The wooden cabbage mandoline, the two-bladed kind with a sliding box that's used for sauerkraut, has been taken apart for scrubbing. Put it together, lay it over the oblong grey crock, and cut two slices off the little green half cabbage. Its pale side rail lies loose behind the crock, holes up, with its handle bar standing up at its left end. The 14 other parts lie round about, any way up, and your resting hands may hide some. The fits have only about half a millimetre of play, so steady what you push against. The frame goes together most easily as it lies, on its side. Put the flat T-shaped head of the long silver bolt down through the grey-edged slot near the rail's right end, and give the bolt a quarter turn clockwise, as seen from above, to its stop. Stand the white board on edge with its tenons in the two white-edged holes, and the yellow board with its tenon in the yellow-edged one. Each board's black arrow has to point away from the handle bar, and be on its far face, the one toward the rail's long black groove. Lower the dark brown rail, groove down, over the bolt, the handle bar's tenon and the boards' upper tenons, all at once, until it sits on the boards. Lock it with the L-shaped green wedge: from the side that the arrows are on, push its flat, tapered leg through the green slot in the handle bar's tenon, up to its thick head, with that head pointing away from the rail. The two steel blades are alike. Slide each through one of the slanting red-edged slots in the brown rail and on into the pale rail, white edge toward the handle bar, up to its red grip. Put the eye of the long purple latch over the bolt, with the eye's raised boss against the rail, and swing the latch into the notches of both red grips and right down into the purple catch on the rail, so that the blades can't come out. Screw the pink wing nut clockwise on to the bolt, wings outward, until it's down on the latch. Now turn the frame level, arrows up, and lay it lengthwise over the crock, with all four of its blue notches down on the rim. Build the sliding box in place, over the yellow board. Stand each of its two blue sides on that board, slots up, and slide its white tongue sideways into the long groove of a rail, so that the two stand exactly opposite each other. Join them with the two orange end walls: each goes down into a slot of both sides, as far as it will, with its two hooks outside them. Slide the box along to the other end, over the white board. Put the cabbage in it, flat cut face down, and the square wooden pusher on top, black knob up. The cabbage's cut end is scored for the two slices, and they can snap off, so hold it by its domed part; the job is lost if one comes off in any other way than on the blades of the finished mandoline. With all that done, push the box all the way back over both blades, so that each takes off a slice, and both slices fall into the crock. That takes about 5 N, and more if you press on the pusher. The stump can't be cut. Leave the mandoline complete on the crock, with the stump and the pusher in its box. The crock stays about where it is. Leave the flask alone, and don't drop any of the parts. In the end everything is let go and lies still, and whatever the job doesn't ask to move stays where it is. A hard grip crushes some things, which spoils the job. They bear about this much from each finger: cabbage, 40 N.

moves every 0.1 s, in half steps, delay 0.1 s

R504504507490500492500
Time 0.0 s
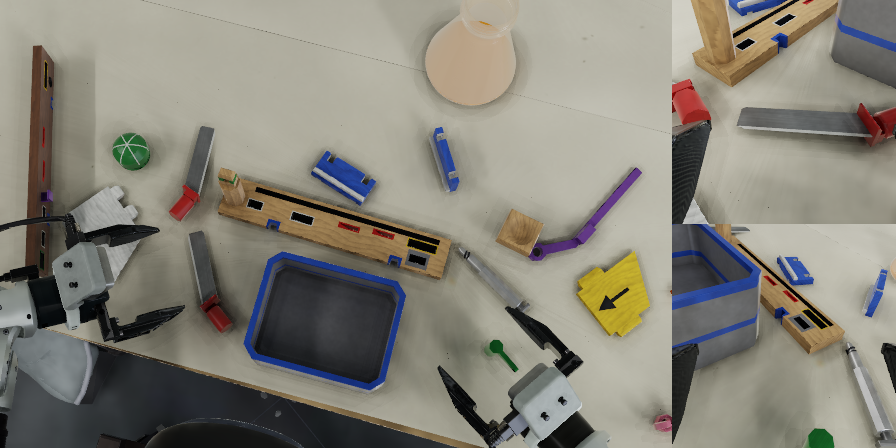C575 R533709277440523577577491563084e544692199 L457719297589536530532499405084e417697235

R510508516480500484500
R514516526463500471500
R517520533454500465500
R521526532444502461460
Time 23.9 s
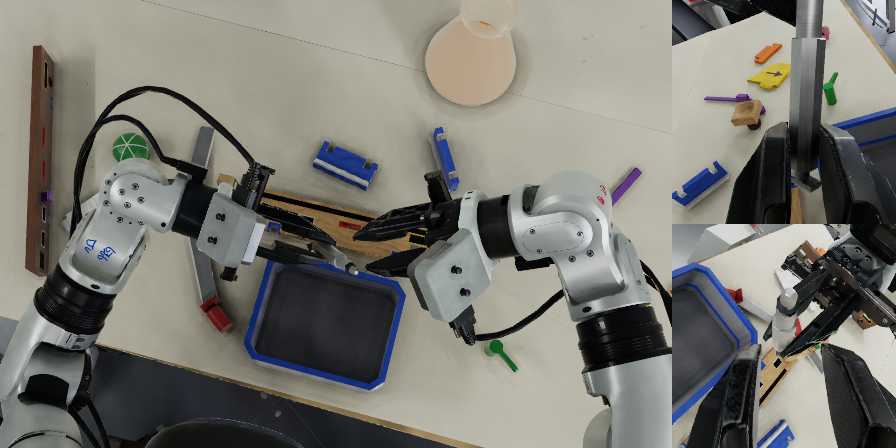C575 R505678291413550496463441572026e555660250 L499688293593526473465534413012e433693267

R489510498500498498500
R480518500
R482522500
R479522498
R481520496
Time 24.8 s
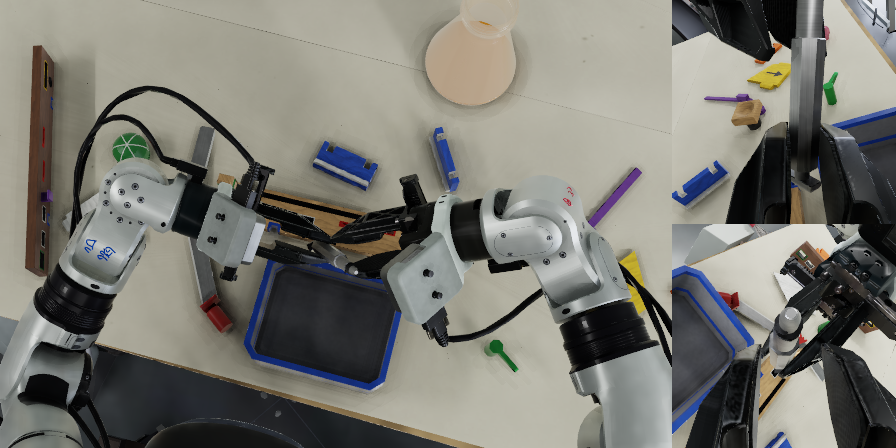C575 R500681292413549497463440571026e554661251 L499688293593526473465534413012e433693267

R483516498
R485514497
R491512498497498497474
R495510497498498498474
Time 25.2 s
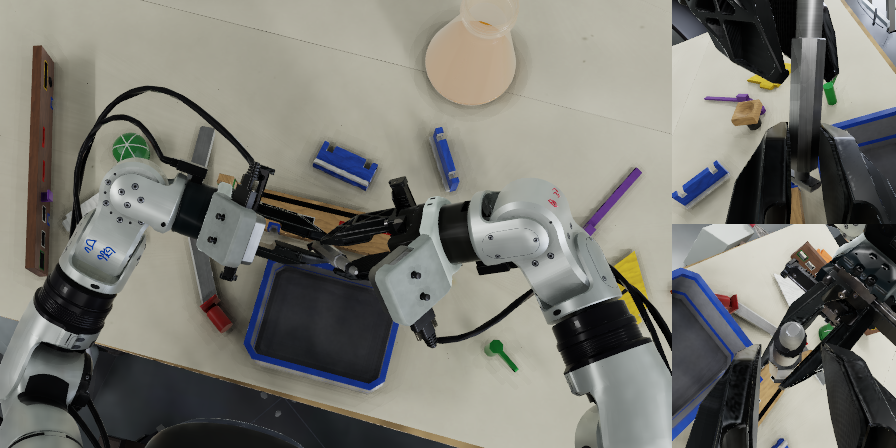C575 R498682291413550496463441571020e553661251 L499688294593526473465534413012e433693267

R496506499498500500487
R496504499500500500489 L501502496
R496504499500500500489
R496504499500500500489
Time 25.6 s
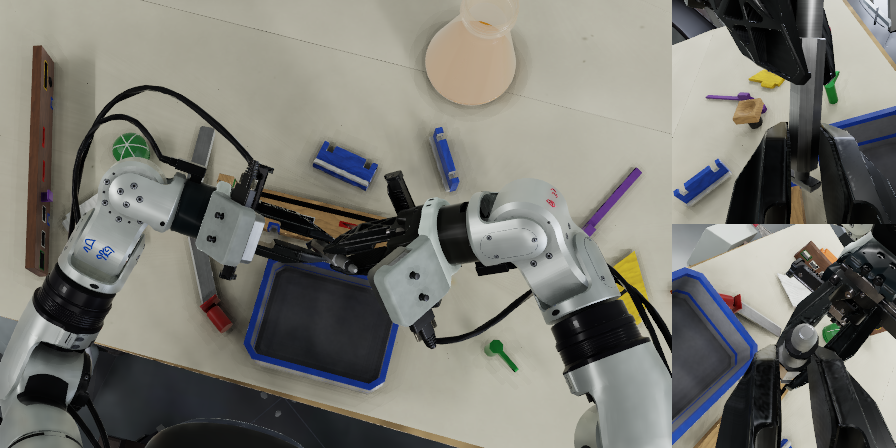C575 R498682291414550496462441572012e553661251 L499688294593526474465534413013e433693267

R496504499
R498502498
R498502500 L503498497
L503498497
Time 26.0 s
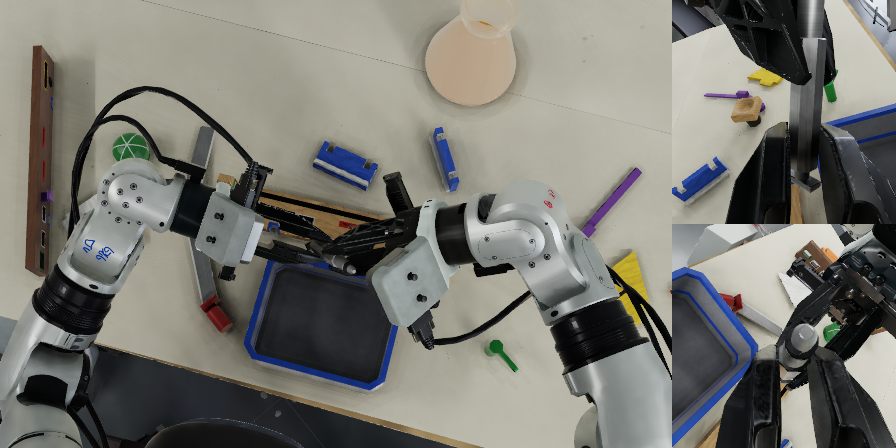C575 R498683291414550496462441572012e553661251 L499688294593527474465534412013e433693267

L503498497
L503498497
L503498497
L502498498
L502498498
L503498497
L502498498
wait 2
L502498500500500500515
L502498500502500500515
L490496502500500500511
R504500499 L474498512
R513510505490508492490 L458494515
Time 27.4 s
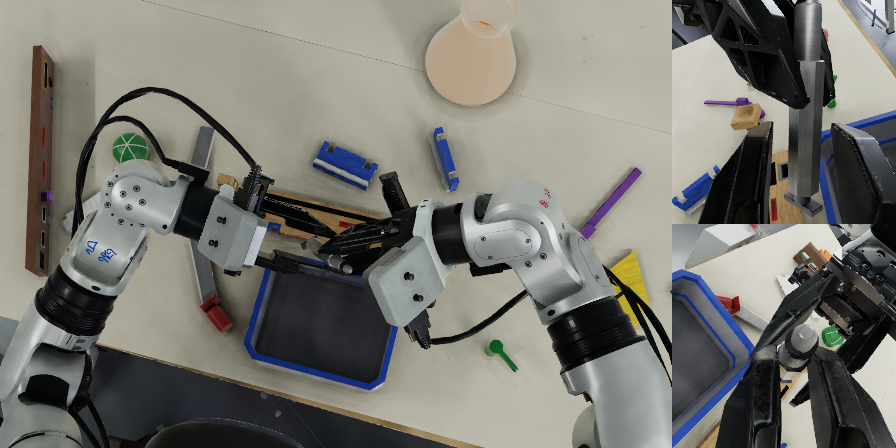C575 R497683291413550496463441572012e553662252 L499687293593526472464535414026e433693267

R521522510483518487490 L449494519
R533538519470532482490 L441492513495490507500e453476490
R540546526462540477490 L439490503492484510500e440474478
R546552531458546474490 L434494500484460510500
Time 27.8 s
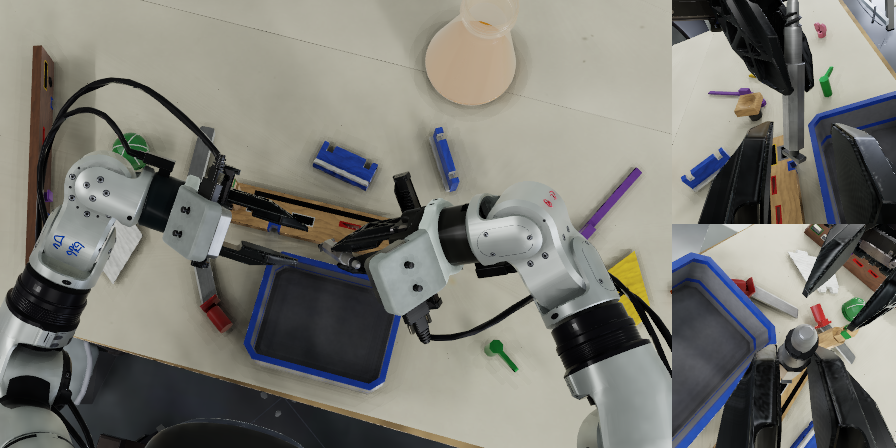C575 R501688293417556499467454582012e554661251 L491686294593528475466534412026e427691265

R550552532455548473490 L431498505479440507500
R553554529455550473490 L428504516479428507509
R551554528455548473490 L429502523481426506509
R547556527455548473490 L431514531481424506500
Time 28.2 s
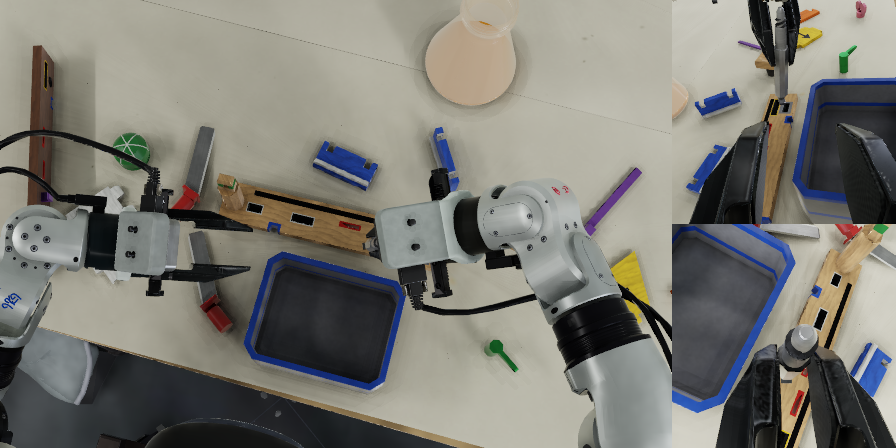C575 R509698298429570504487482598012e553660252 L480687294595531502496520402032e416690254

R547556529455548473490 L430526536477422509500
R551554526458546474490 L435554549473424510500
R550550524462544475490 L437578559470426513500
R543534517473532481490 L457608567474448514500
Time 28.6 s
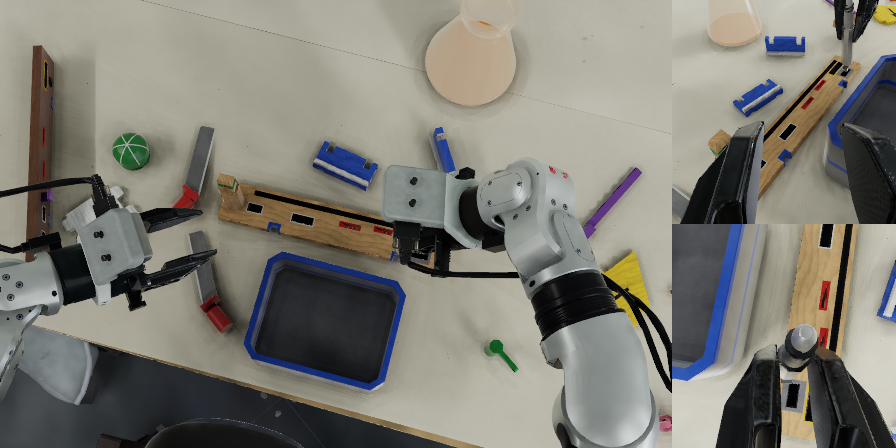C575 R516709302441581501513509599012e548661257 L470693301585536538539506408035e413691244

R533522511483522485490 L476628569477468517500
R520508506492510491490 L492618557483490518500
R511500506499504494490 L500598539487502517500
R507496505 L499574523493506514500
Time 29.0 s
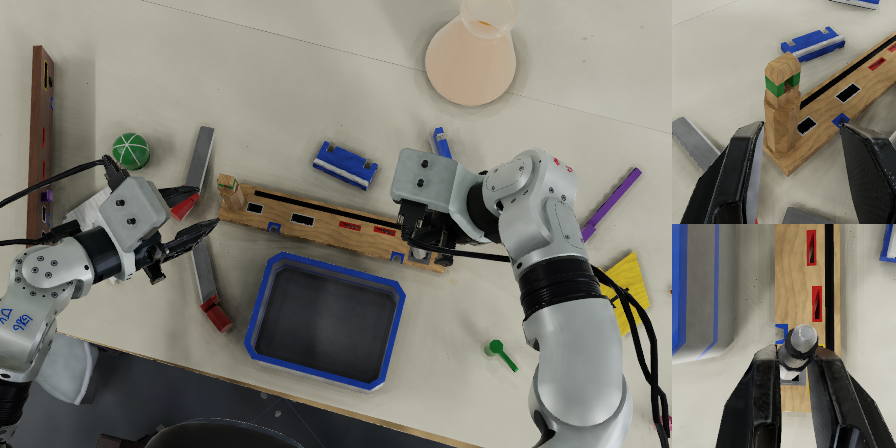C575 R520713303446584498526518595012e544662260 L468710311576546547553499415035e417695247

R505494503 L497556515494506510500
R505494503 L491536508495502507500
R505494503 L489522504497500507500
R507496503 L488514501499498506500
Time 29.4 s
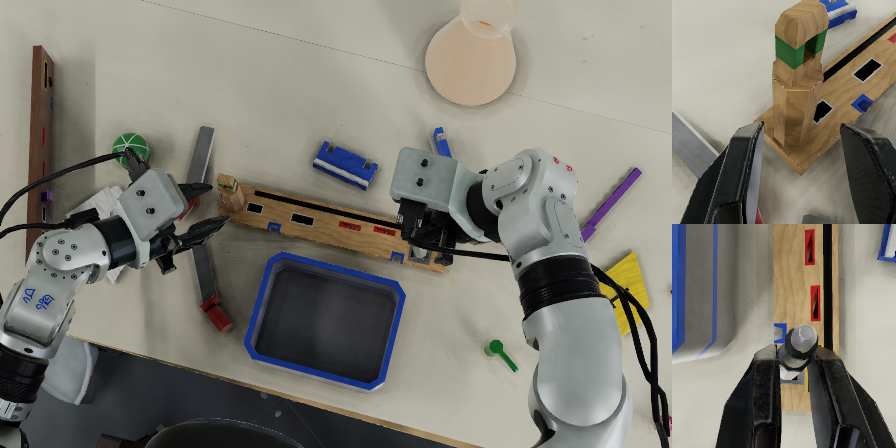C575 R520713304447585499526518595012e544662260 L470717314576549543550499413035e419695250

R504498501 L488510501
L488508501
L488508501
L490506500
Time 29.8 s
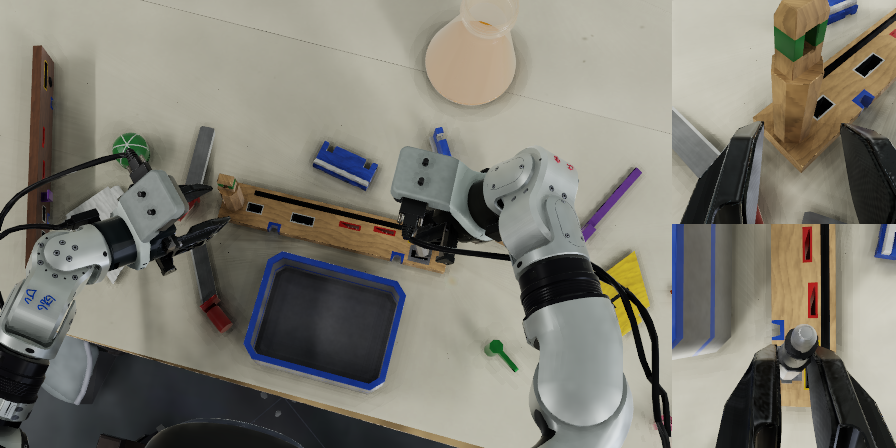C575 R520713304448585499526517595012e544662260 L470718314576550543550499413035e419695250

L490504502
L492502502
L494502501
L496502501
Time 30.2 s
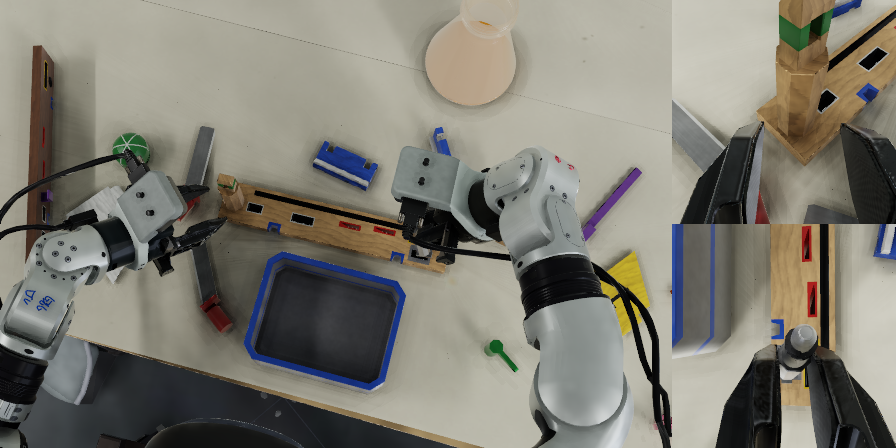C575 R520713304448585499526517595012e544662260 L469718314575551543550500413035e419695250

hold
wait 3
L510506508
L517510513500502500500
L519510512
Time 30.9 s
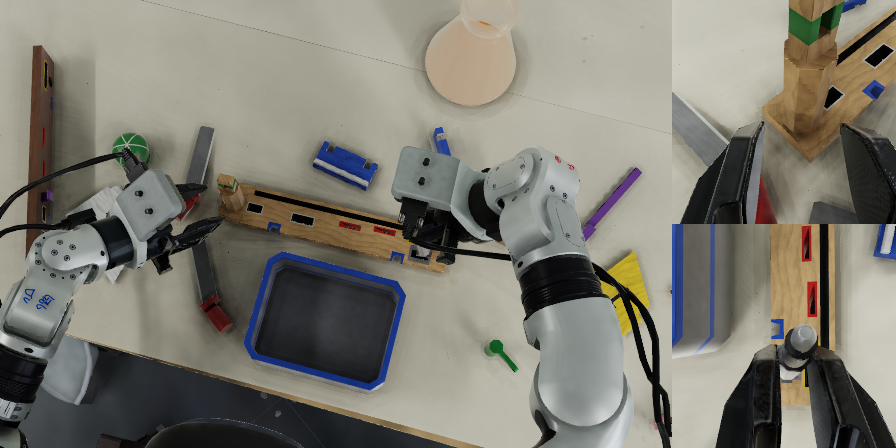C575 R520713304448585499526517595012e544662260 L468719315574551544551500414035e419695250

L520512506
L520512506
L520510506
L520510506
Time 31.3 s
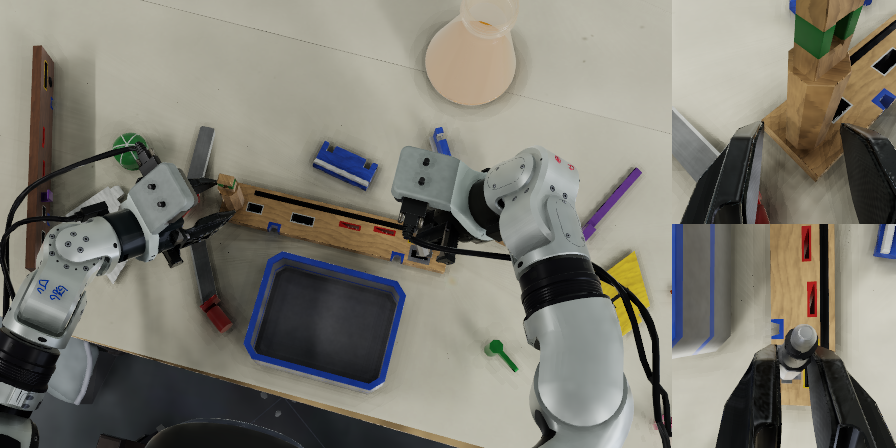C575 R520713304448585499526517595012e544662260 L471721317574551543550500413035e421696252

L517506504
L517506504
L517506504
L517504504
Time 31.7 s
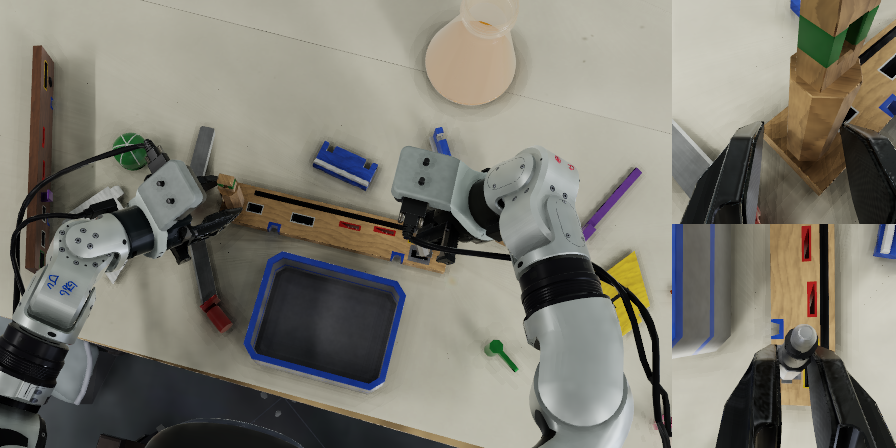C575 R520713304448585499526517595012e544662260 L473722318574552543550500414035e423697254

L513502501500502498465
L510500500500502498465
L508500498500502498480
L508500498500502498480
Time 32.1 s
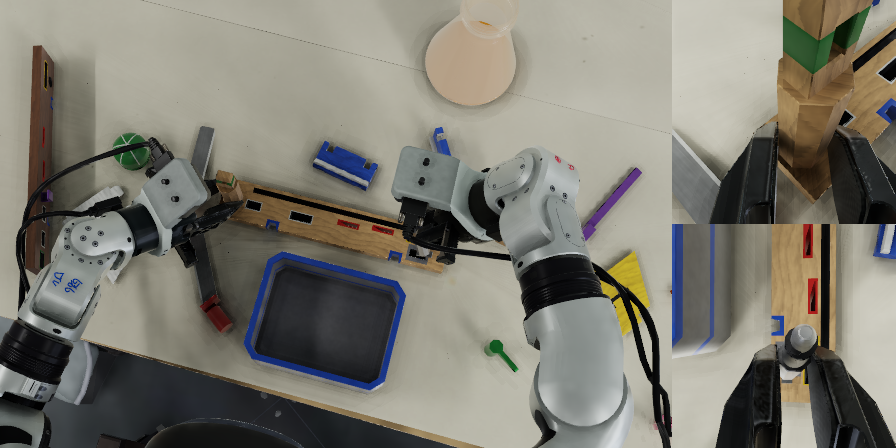C575 R520713304448585499526517595012e544662260 L473723318574551543550500413021e423697254

L510500498500502498480
L508500498
L506500499
hold
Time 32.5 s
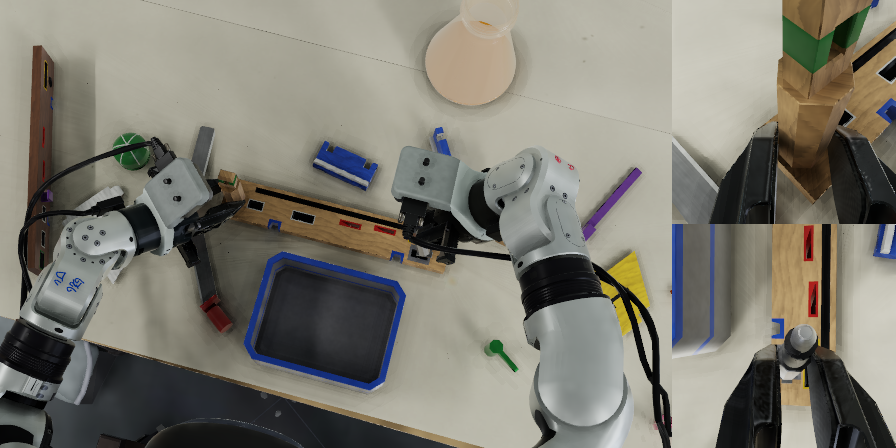C575 R520713304448585499526517595012e544662260 L474723318575551543550500413021e424697254

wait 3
R500504498500504502490
R499506496500508502490
R497508495498508502490
R493508495499504504490
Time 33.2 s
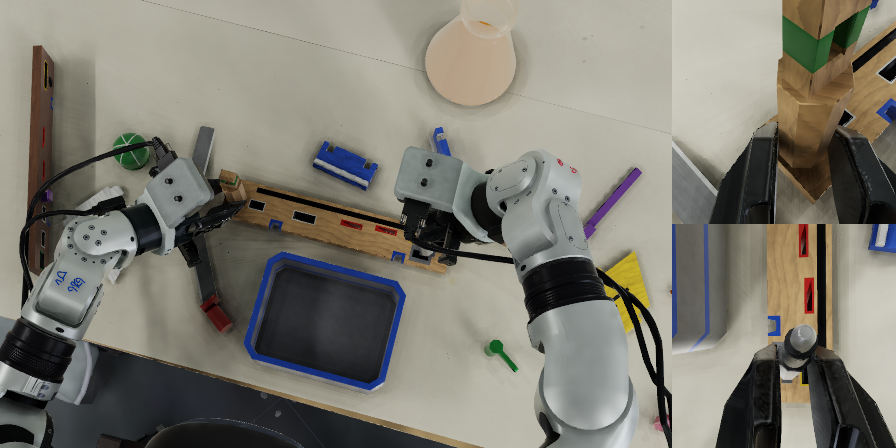C575 R521713304449586501529516595012e545662259 L474723318575551542550500413021e424697255

R495508497
R498508498
R498506498
R496506501
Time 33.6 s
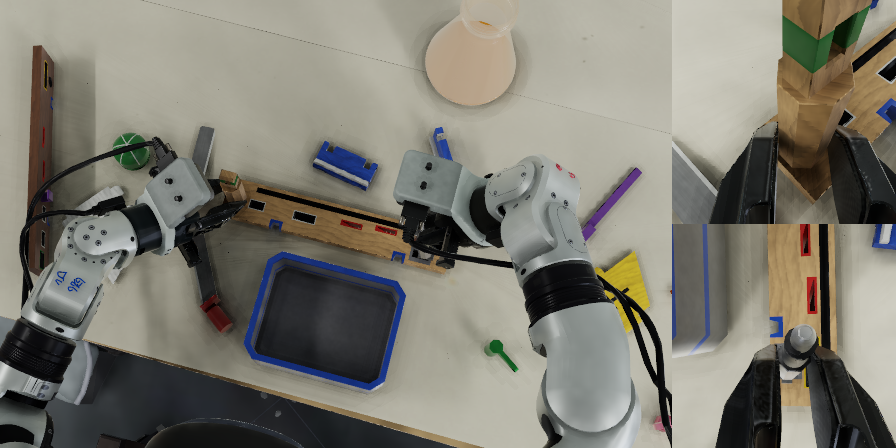C575 R521714304448586502530516594012e546662259 L474723318575551542550500413021e424697255

R496504501
R496504501
R494506501
R495506503
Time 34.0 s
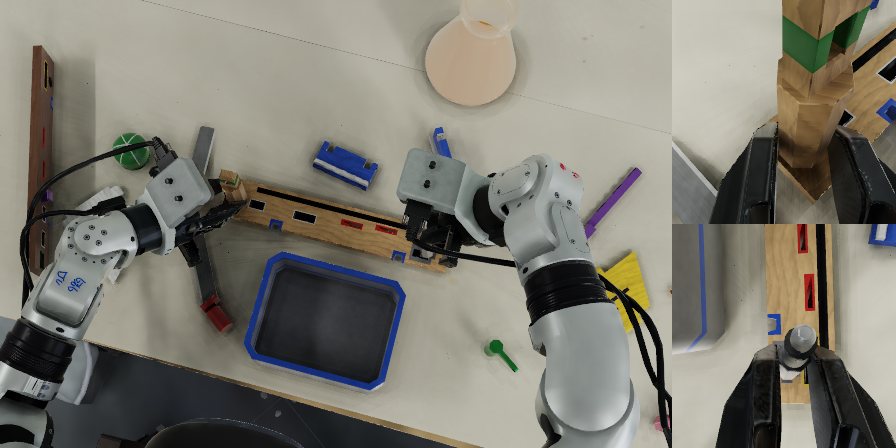C575 R522714304448585502530516594012e545662259 L474723318575551543550500413021e424697255

R491506504
R488506503
R486506503
R486506501
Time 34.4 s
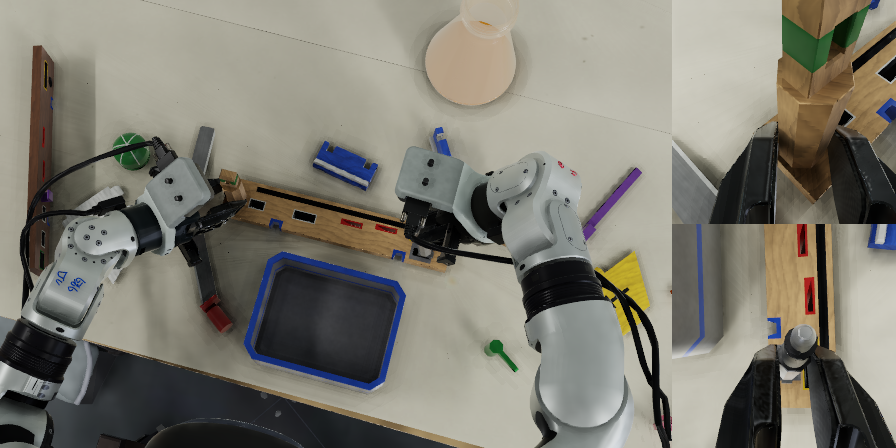C575 R521714304448585501530517594012e545663260 L474723319575551543550500413021e424697255

R486506501
R488504501503500503490
R489502498508498509490
R493502495511498512490
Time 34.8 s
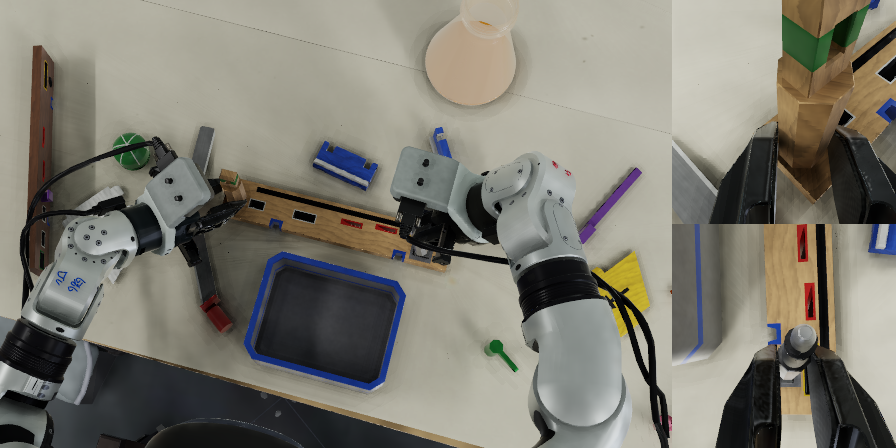C575 R520715304447585502530516594012e545663260 L474723318575551543550500413021e424697255

R495500495513498514490
R495498495513498514490
R495498495514500515490
R495498495514500515490
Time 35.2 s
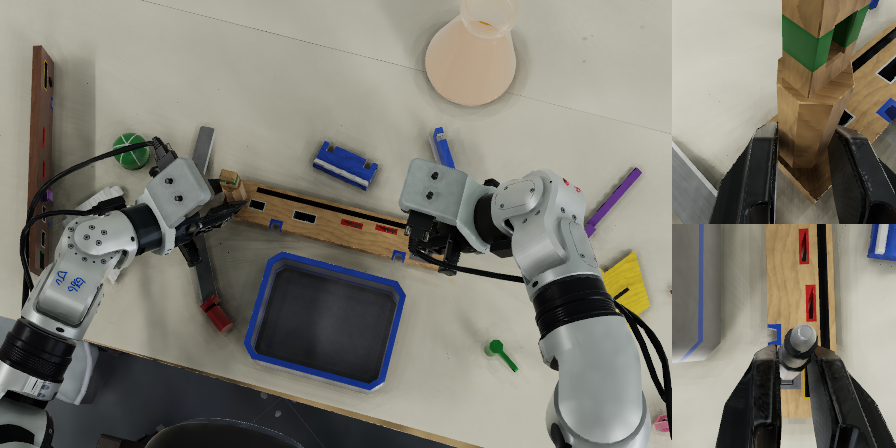C575 R521715303443582508529511595012e548664256 L474723318575551543550500413021e424697255

R495498495516500515490
R497496497515498513490
R495496497513498514490
R495496497513498514490
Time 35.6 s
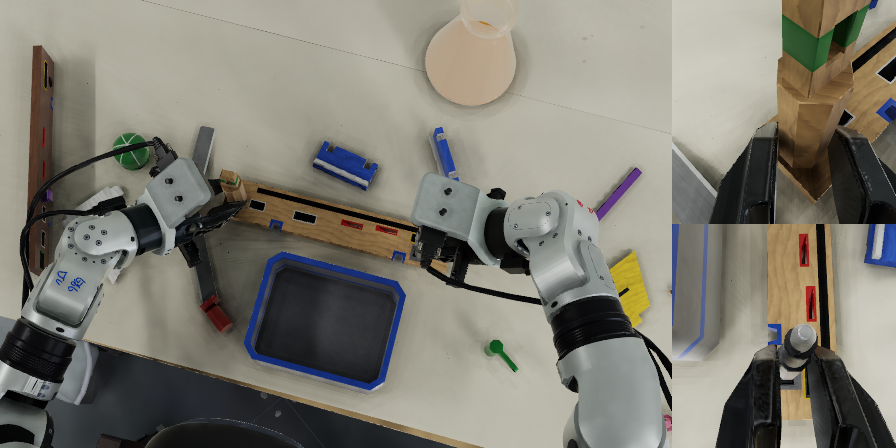C575 R521716302438577514528505596012e552665253 L474723318575551542550499413021e424697255

R497496497511500512490
R499498496508500510490
R500502498506500509490
R498504500504500507490
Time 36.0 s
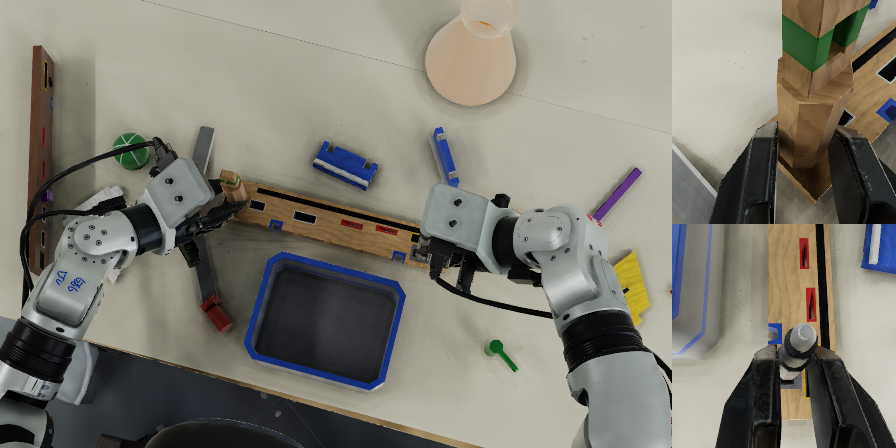C575 R522716302434573518527501596012e553666250 L474723318575551542550499413021e424697255

hold
hold
R496502499
R496502499
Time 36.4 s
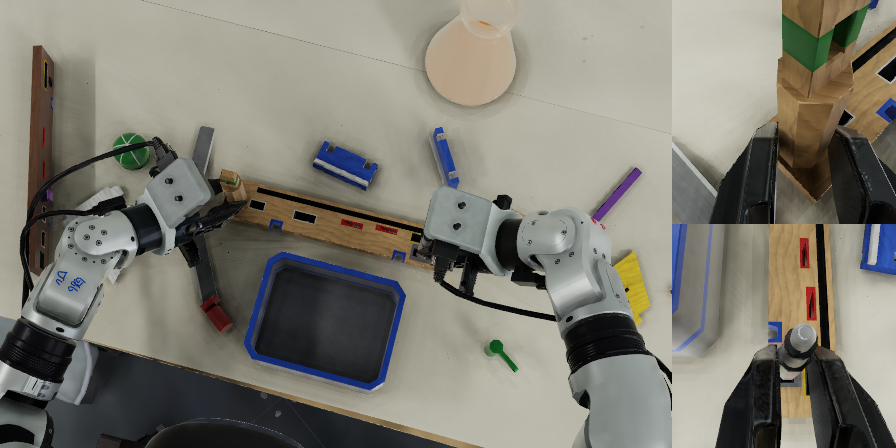C575 R522716302433572519527500596012e554667250 L474723318575551542550499413021e424697255

R494502499
R496502499
R496502499
hold
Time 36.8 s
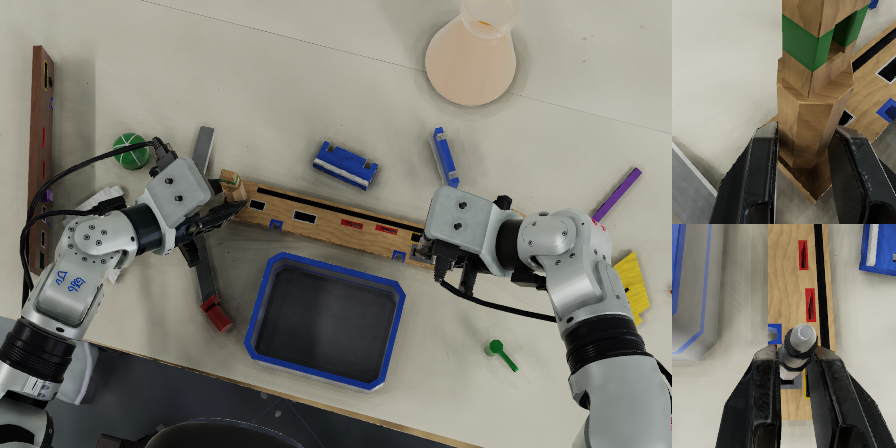C575 R522716302432571519528500596012e554667249 L474723318575551542550499413021e424697255

R498500500500524500490
R498500502500548500490
R500500500500562500490
R502500502498566500490
R502500502498566500490
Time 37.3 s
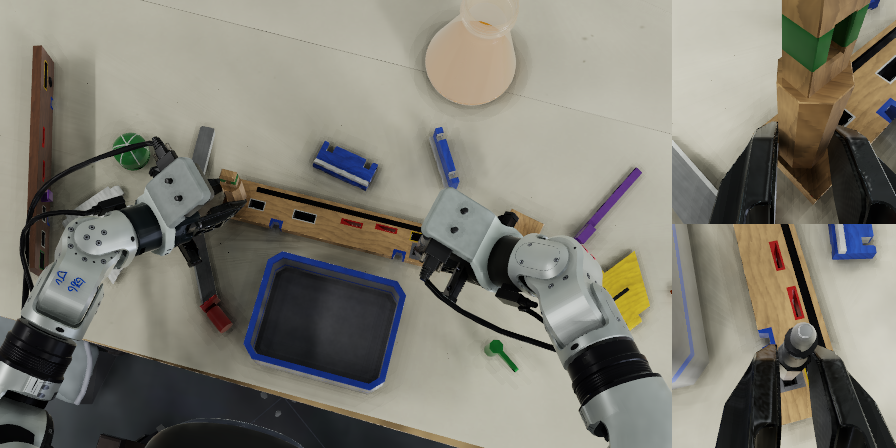C575 R522716303440571538553500585012e557665245 L474723318575551543550500413021e424697255

R502500502498568498490
R502500500500568498490
R503500497500566498490
R505500497500566498490
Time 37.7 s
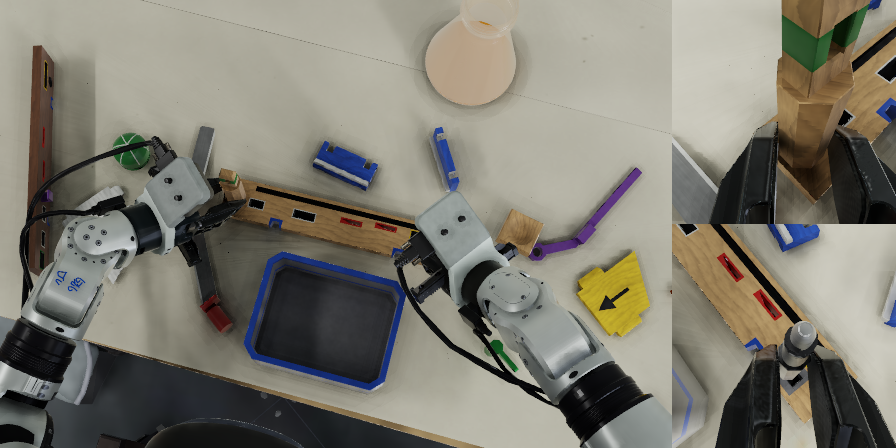C575 R522716303461571559583500556012e559665241 L474723319574551543550500414021e424697255

R505498497498566498490
R505498497498566500490e489546504
R505498497500568500490e483556508
R508498498500566498490
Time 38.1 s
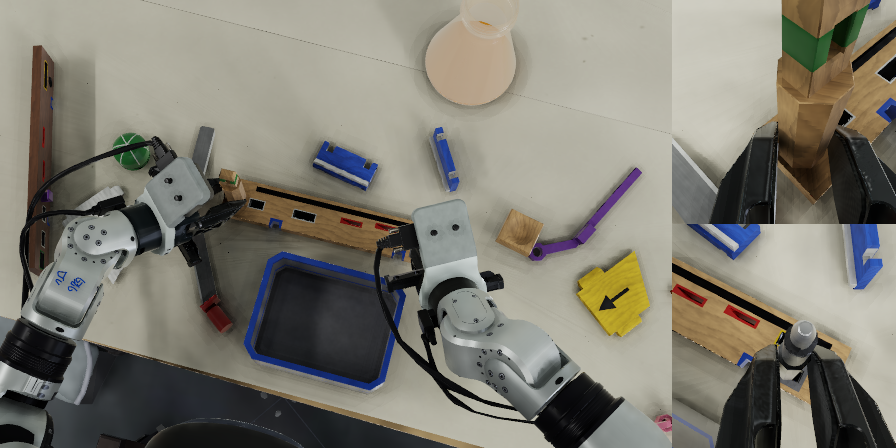C575 R523716303488571570599499517012e558671241 L474723319574551543550500413021e424697255

R508498498500566498490
R510498498502554500490
R505498497502540500490
R506496499502530498490e475536505
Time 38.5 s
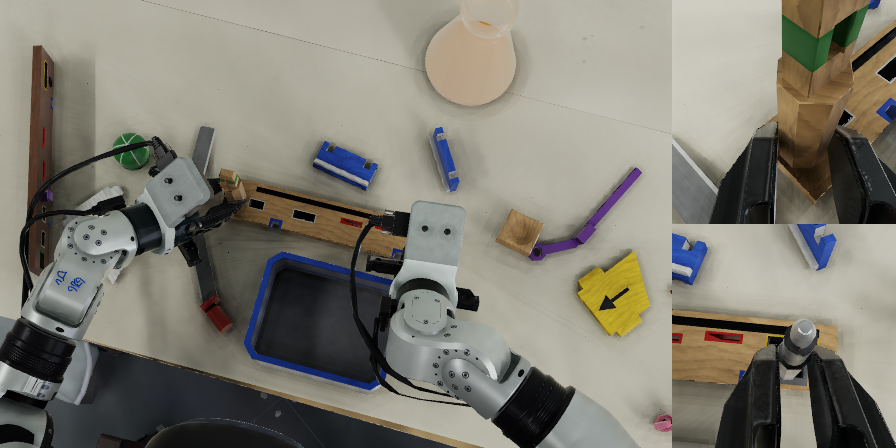C575 R523716303514571569598499481012e553679244 L474723319575551543550500413021e424697255

R506496501502528498490e473536506
R507496503503518497490
R505496503503508497490
R503496503
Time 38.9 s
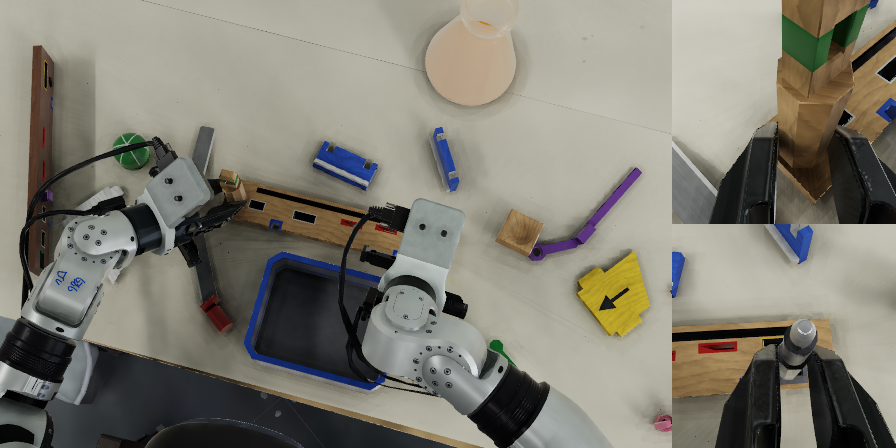C575 R523716303524572565594498467012e549684245 L474723318575551542550500413021e424697255

R503496503
R503496503
R503496503
R502496502
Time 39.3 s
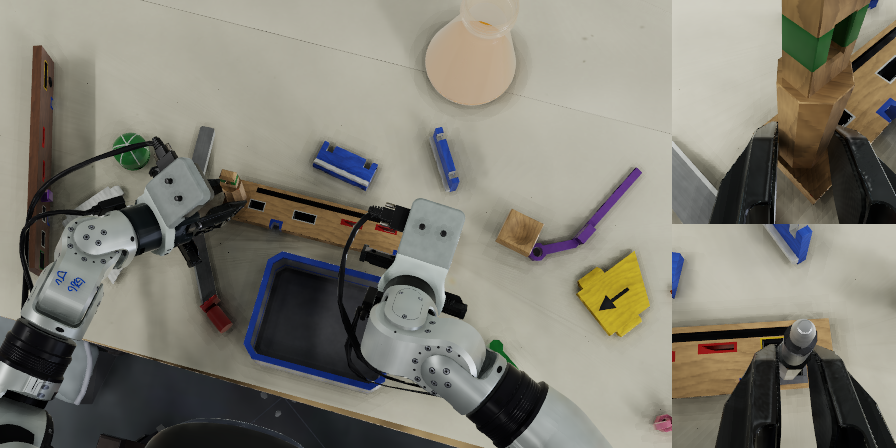C575 R523716303524572565594498467012e549684245 L474723318575551542550500413021e424697255

R502496502
R502496502
hold
hold
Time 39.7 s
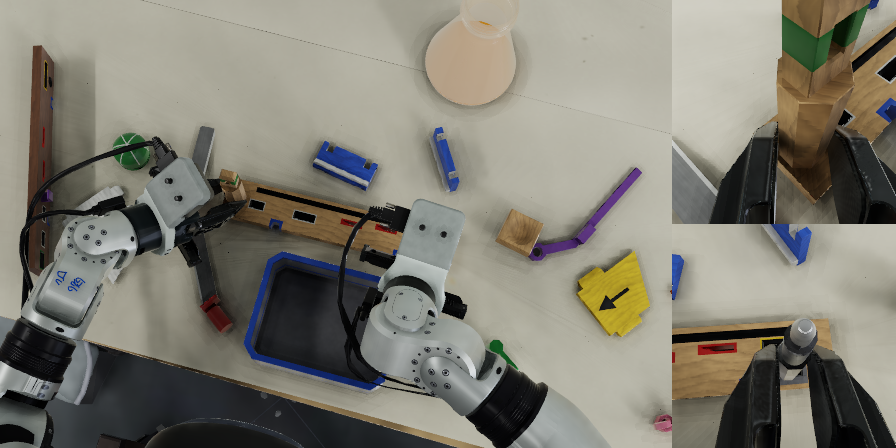C575 R524716303525571566594499466012e549684245 L474723318575551543550500413021e424697255

hold
R502498502502500500516 L500500498500498502515
R502498502502500500516 L500500498500500502515
R496494491498498500512 L493494495500500500512
R490488482 L484488491
R485478470 L470478486
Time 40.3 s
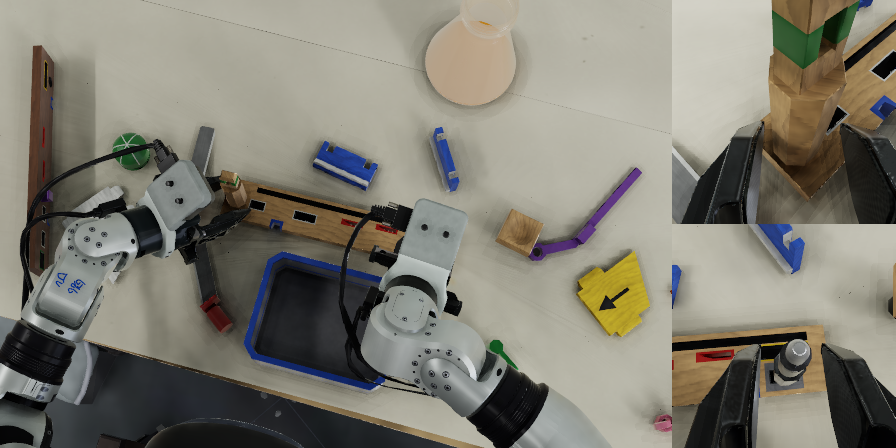C575 R524714303526570567594498465027e549684245 L474723317575551541549499413034e423697254

R482470465 L462470484
R486480474 L465468489504510509500
R491494486 L469470497508520517500
R497502495 L465478499509534531500
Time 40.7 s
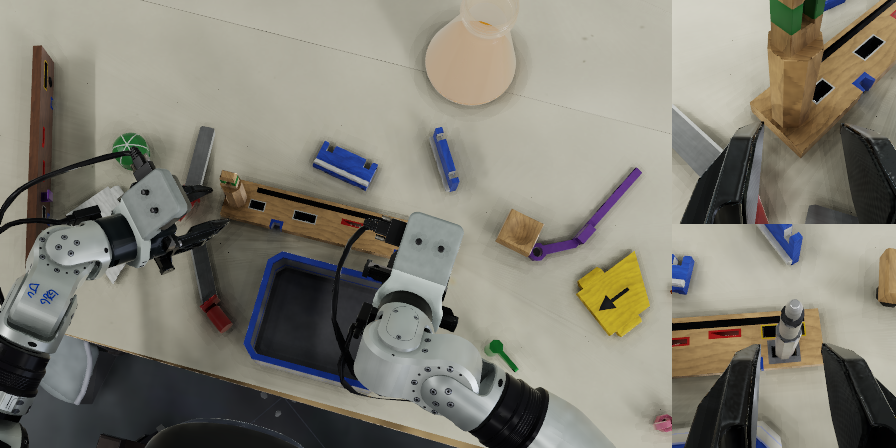C575 R522710299526570567594498466027e550684245 L469719314575553539545500411035e419694252

R497504497 L459488499511546541500
R497504497 L451496498510550547540
R497504497 L450500496510552547540
R498504498 L448504495511552549532
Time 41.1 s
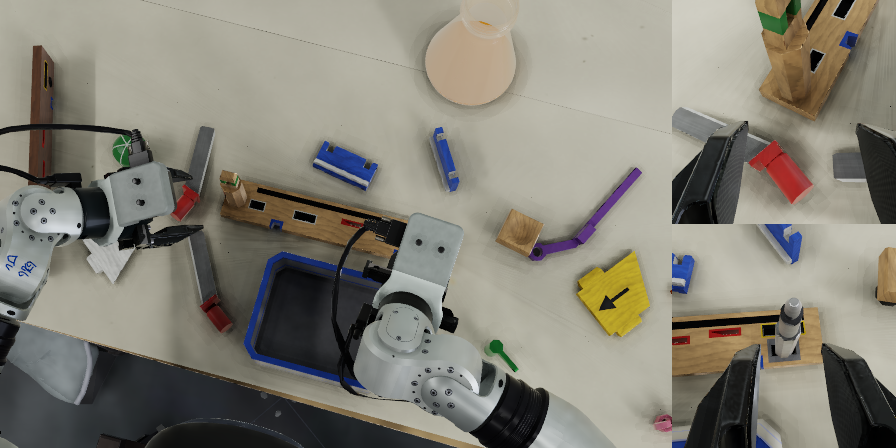C575 R522710298526570567594498466027e550684245 L463715313570568521516513402059e415685258

L446506495511552549513
L444506496511552549500
L442504498511552549500
L440504499511552549500
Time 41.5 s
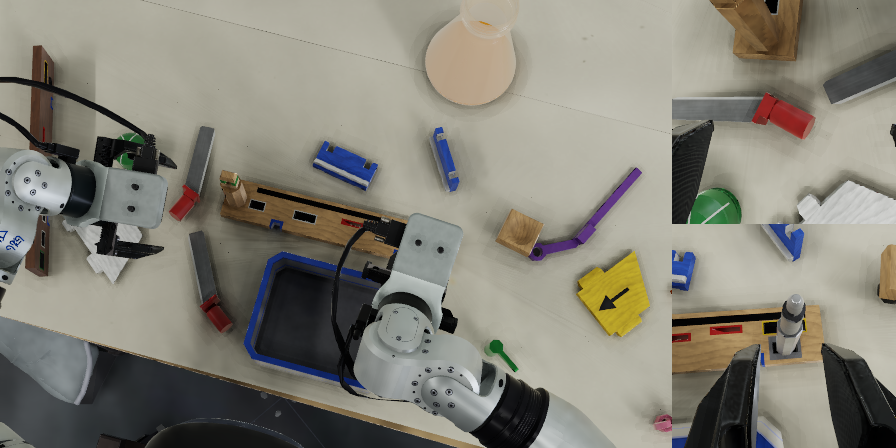C575 R522710298525571566594498466027e550684245 L455715312553584505478519404081e415679264

L440504499511552549500
L440504499511552551500
L441504501513552550500
L443506500512548546500e503466514
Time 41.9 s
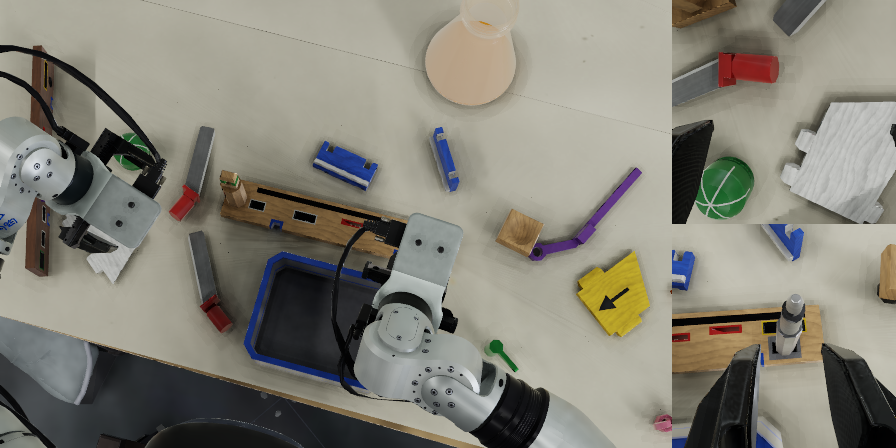C575 R522710298525571566594498466027e550684245 L447716311527596497442514420081e417674268

L445508502509546543500e500466510
L457512501507536533500
L469518500505526525500
L480510502505512513500
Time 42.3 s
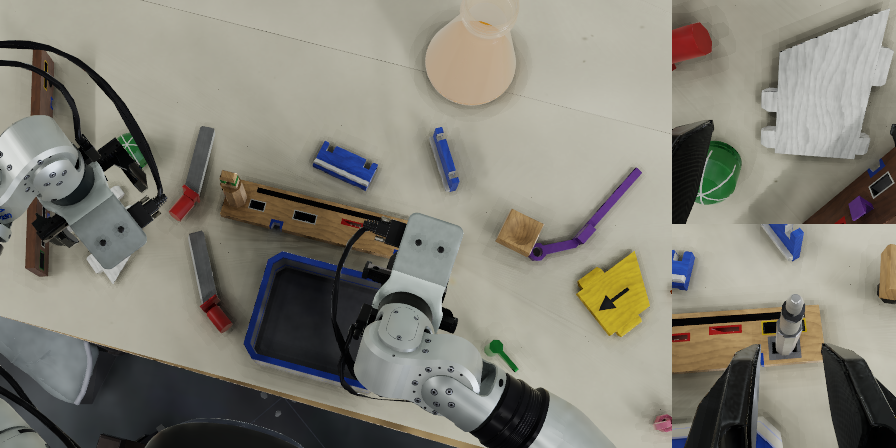C575 R522710298525571566594498466027e550684245 L440718310503600497420501440081e418670270

L489500506505504505500
L495494507
L493494508
L493494508
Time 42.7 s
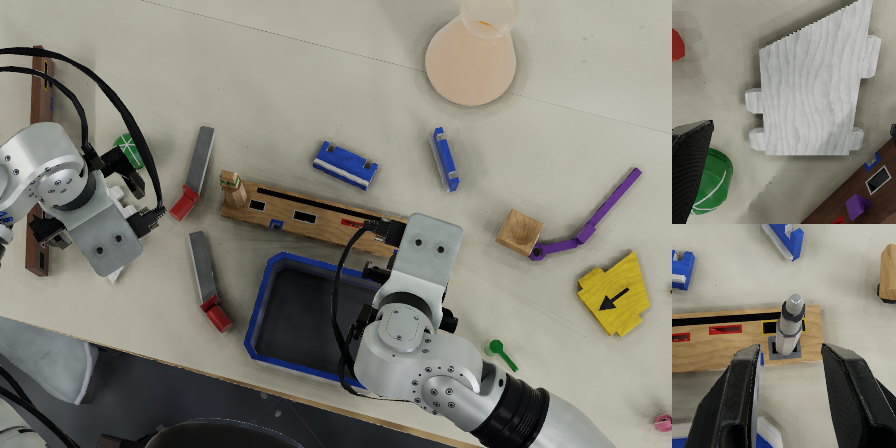C575 R522710298525571566594498466027e550684245 L439719310499600498417498444081e418670270

L493494508
L495496507
L497496505
L499496504
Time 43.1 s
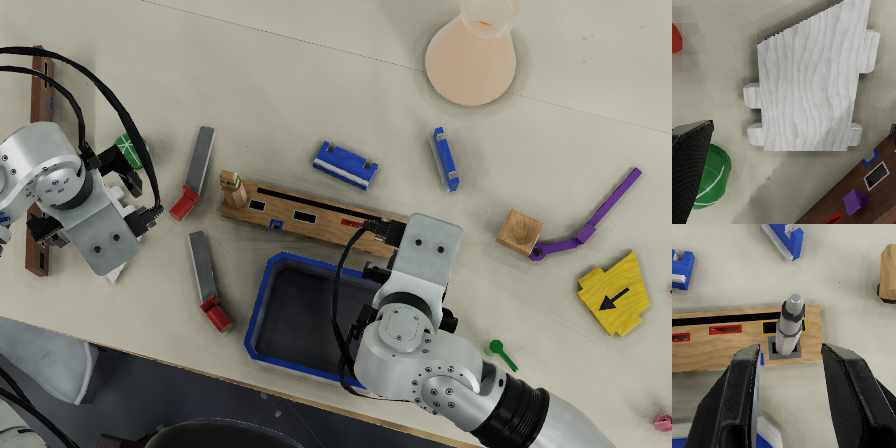C575 R522710298525571566594498466027e550684245 L438719311499600499418499443081e418670270

hold
hold
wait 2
L500514498500498500500
L500528498500494500500
